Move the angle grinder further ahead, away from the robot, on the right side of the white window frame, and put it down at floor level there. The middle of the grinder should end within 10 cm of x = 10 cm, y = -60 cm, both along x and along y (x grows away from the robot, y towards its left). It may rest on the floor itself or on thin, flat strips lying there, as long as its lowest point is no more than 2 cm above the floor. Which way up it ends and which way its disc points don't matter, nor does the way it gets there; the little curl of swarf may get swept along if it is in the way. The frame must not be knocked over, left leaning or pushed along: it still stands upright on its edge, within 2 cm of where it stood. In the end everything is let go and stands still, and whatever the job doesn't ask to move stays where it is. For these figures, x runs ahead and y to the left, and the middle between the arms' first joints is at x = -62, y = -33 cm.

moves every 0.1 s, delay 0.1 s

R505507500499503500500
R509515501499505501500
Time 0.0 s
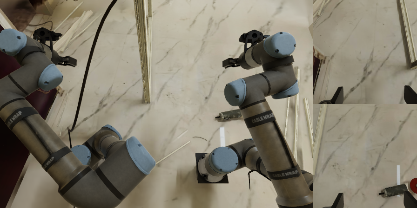C561 R590668388499588547600501500088 L395665388501588547600500498087

R521534502498513502500
R531552503496519503500
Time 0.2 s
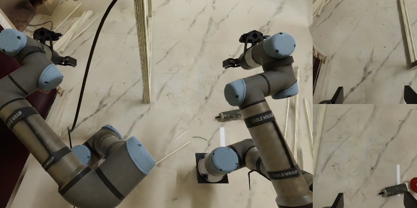C561 R591669388500588547600501498088 L395665388501588547600500498087

R543572505495526504500
R553587505494532505500
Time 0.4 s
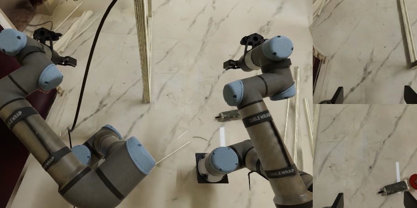C561 R596678389504589545599503486088 L395665388501588547600500498087

R559597505493535506500
R563604505493538506500
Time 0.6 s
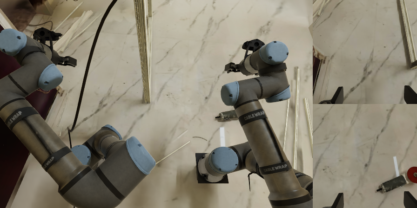C561 R601687390507590542597504476088 L395665388501588547600500498087

R565607504492539506500
R565608504492540506500
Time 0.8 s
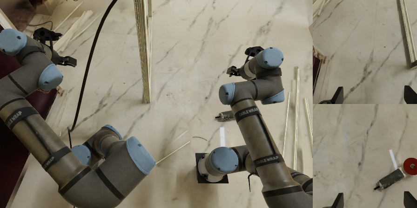C561 R608699391511592538592505460088 L395665388501588547600500498087

R565609503492540506500
R564610503492540506500
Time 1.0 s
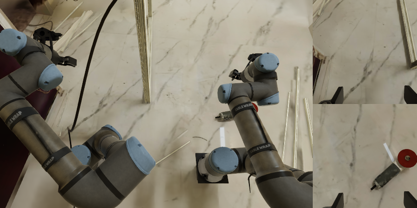C561 R616712392514593533584506446088 L395665388501588547600500498087

R563611502492540506500
R561612502493540506500
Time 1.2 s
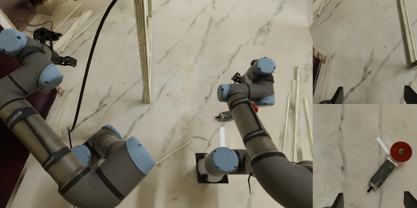C561 R626728393518595525570506429088 L395665388501588547600500498087

R559613502493540506500
R557614502493540506500
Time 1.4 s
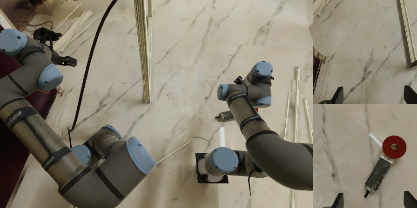C561 R633742394519596519557505418088 L395665388501588547600500498087

R553612501493538506500
R549610501493537506500
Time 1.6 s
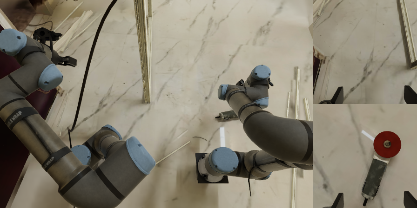C561 R638752394519597515547504412088 L395665388501588547600500498087

R540598502494531505500
R532587501495525504500
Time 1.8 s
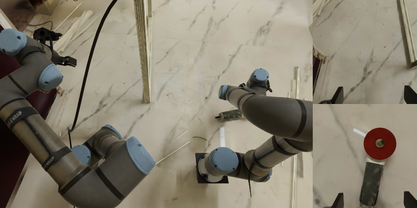C561 R643765394519598509533502406088 L395665388501588547600500498087

R523569501497517503500
R516553500498510502500
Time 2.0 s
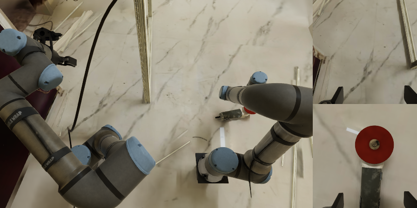C561 R647775395518598505523501403088 L395665388501588547600500498087

R510535500499505501500
R506521500
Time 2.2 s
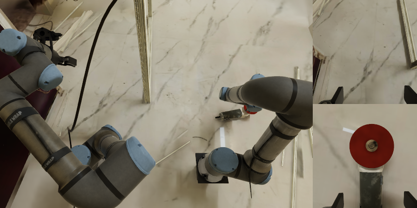C561 R649781395517598504520500402088 L395665388501588547600500498087

R503511500
R502506500
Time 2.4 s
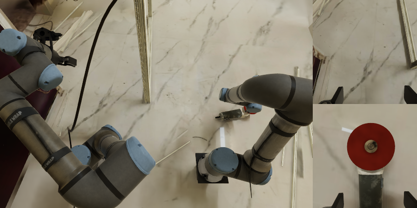C561 R649783395517598504519500402088 L395665388501588547600500498087

R501503500
hold
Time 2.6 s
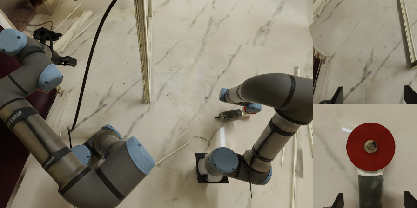C561 R649783395517598503519500402088 L395665388501588547600500498087

hold
hold
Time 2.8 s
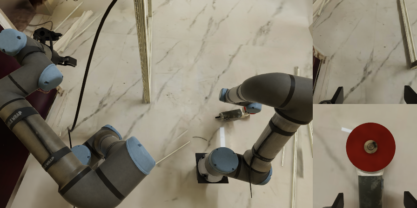C561 R649784395517598503519500402088 L395665388501588547600500498087

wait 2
R499506501
R499513501
R499530501
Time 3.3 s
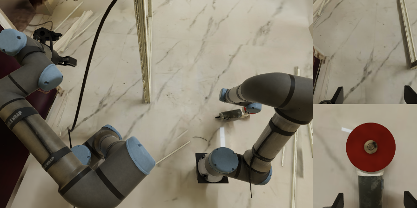C561 R649784395517598504519500402088 L395665388501588547600500498087

R499546501
R500557501
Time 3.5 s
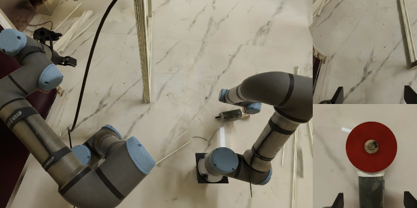C561 R650788395517598504519500402088 L395665388501588547600500498087

R501564500
R502562500
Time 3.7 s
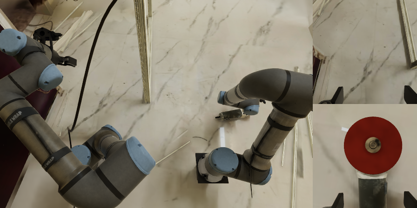C561 R650797395517598504519500402088 L395665388501588547600500498087

R503558500
R504549500
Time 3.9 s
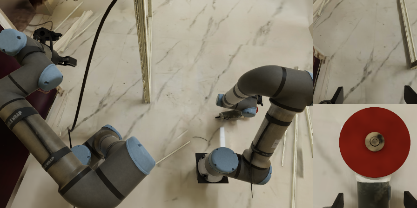C561 R650803395517598504519500402088 L395665388501588547600500498087

R503542500
R503532500
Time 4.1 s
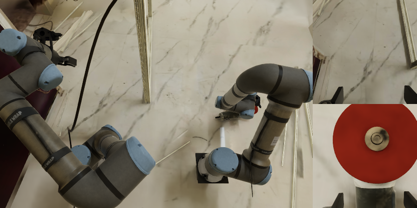C561 R650808395517598504519500402088 L395665388501588547600500498087

R502524500
R501516499
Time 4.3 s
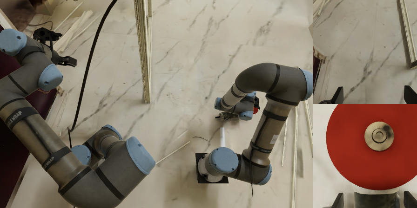C561 R651813395517598504519500402088 L395665388501588547600500498087

R501510499
R500505499
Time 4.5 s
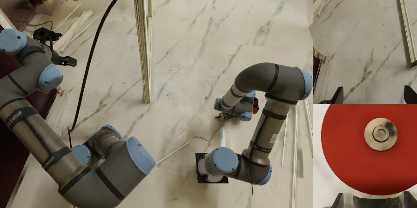C561 R651814395517598504519500402088 L395665388501588547600500498087

R500503500
hold
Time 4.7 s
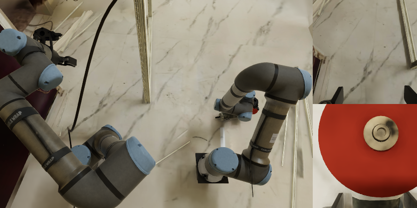C561 R651814395517598504519500402088 L395665388501588547600500498087

hold
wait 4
R500500500500499500460
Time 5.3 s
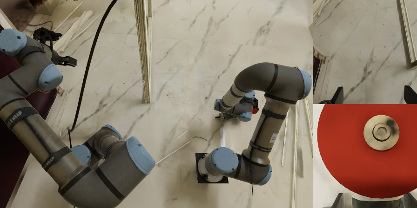C561 R651815395517598503519500402088 L395665388501588547600500498087

R500500500500499500460
R500500500500499500460
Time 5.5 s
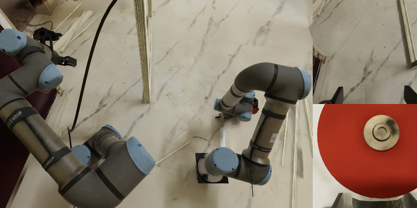C561 R651814395517598504520500402079 L395665388501588547600500498087

hold
R500500499500500500460
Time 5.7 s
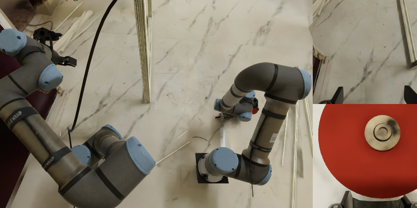C561 R651815395517598503520500402059 L395665388501588547600500498087

R499499501500500500460
R500499501500500500460
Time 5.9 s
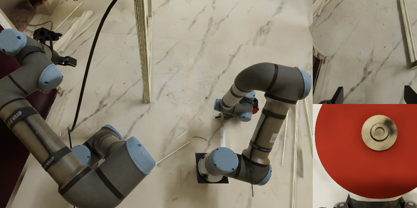C561 R651815395517598503520500402060 L395665388501588547600500498087

R500499501500500500460
hold
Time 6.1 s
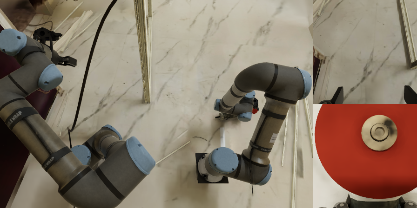C561 R651815395517598503520500402060 L395665388501588547600500498087

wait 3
R500494500
R500489500
R500473500
R500459500
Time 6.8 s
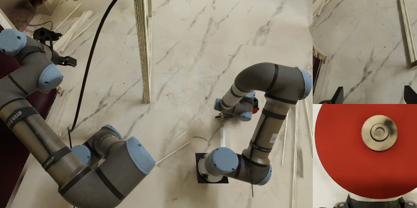C561 R651813395517599503520500402060 L395665388501588547600500498087

R500450500
R500444500
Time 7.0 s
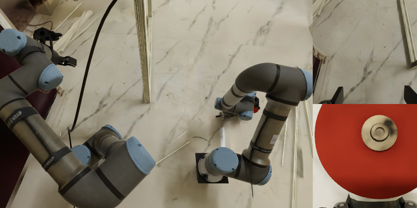C561 R651808395517599503520500402060 L395665388501588547600500498087

R500456500
R501469500
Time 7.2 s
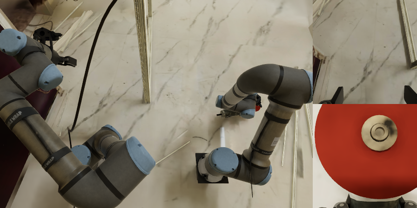C561 R651801395517599503520500402060 L395665388501588547600500498087

R501482499
R501491499
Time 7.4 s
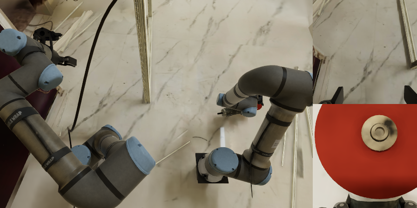C561 R651798395517598503520500402060 L395665388501588547600500498087

R501496499
R501498499
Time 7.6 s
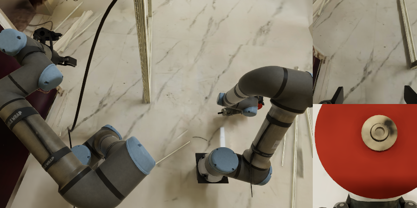C561 R651797395517598503520500402060 L395665388501588547600500498087

hold
hold
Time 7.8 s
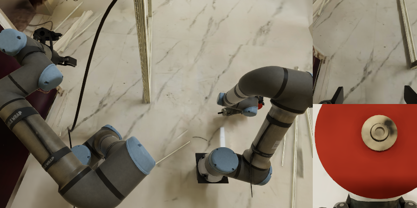C561 R651797395517598503520500402060 L395665388501588547600500498087

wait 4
R495500505
R490500510
R479499521
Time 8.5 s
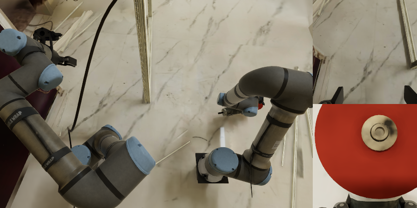C561 R651797395517598503520500402060 L395665388501588547600500498087

R468499531
R454498545
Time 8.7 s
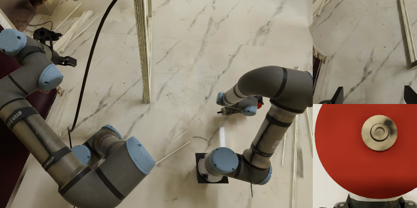C561 R648797398517598503520500402060 L395665388501588547600500498087

R442497557
R432497566
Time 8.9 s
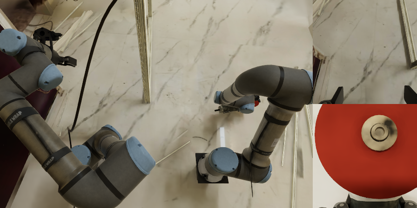C561 R642796403517598504520500402060 L395665388501588547600500498087

R425497572
R421496575
